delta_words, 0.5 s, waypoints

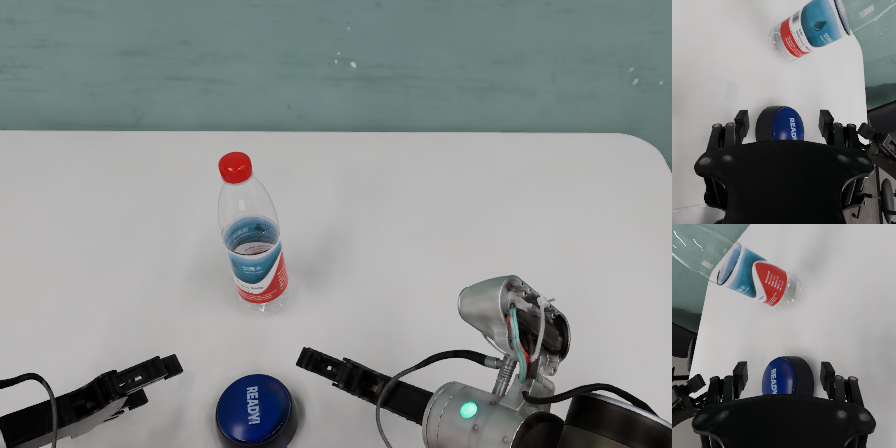R -16 480 260, -62 53 57, 66 75 3, 66. L -197 480 253, 58 53 62, 66 -75 3, 65. Camera 578, -3 73 69, 100 4 0

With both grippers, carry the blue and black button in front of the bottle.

done
